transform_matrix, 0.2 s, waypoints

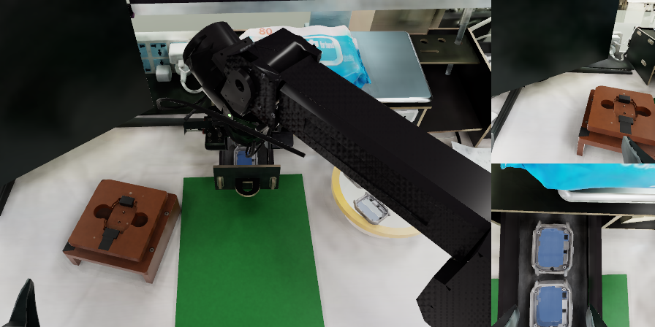R 476 -6 122, 47 -3 -88, -3 -100 2, 44. L 249 298 146, 99 -4 -12, -4 -100 3, 88. Camera 72 19 604, 59 -3 -80, -5 -100 0
right matrix: 0.882 -0.029 0.471 0.476 -0.015 -0.999 -0.032 -0.006 0.471 0.021 -0.882 0.122; gripper: 0.044
left matrix: 0.116 -0.040 0.992 0.249 0.020 -0.999 -0.042 0.298 0.993 0.025 -0.115 0.146; gripper: 0.088

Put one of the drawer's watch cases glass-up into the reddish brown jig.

right matrix: 0.885 -0.016 0.465 0.473 -0.007 -1.000 -0.021 -0.005 0.465 0.015 -0.885 0.122; gripper: 0.043
